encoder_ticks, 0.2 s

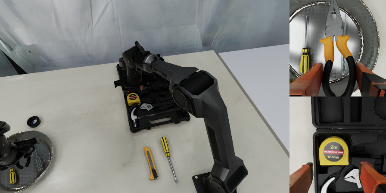R joints 26 125 -103 -4 63 27, 431 -93 96, 16 1 -99, 2 -100 -1, 62. L joints 8 73 -28 5 33 -20, 216 328 98, 28 3 -96, 36 -93 7, 47. Camera -92 -15 717, 60 -15 -78, -21 -98 2
2338,3475,881,1999,2769,2361,62,2143,2882,1731,2106,2421,1820,47

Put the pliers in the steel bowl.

2338,3475,881,1999,2768,2361,63,2178,2938,1763,2187,2345,1808,2
